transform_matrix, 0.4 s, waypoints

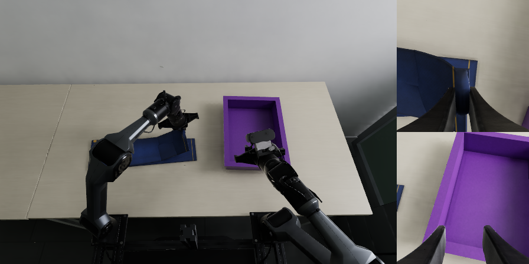R 239 -228 237, 69 11 -71, 15 -99 0, 35. L 385 32 131, 13 -15 -98, 18 -97 17, 11. Camera -102 -39 968, 49 0 -87, 0 -100 -1
right matrix: 0.705 0.154 0.693 0.239 0.111 -0.988 0.107 -0.228 0.701 0.002 -0.713 0.237; gripper: 0.035
left matrix: 0.975 0.185 0.126 0.385 0.203 -0.967 -0.151 0.032 0.094 0.173 -0.980 0.131; gripper: 0.011

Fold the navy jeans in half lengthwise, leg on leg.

right gripper: 0.036
left matrix: 0.992 0.116 0.050 0.369 0.122 -0.984 -0.133 0.006 0.034 0.138 -0.990 0.108; gripper: 0.000
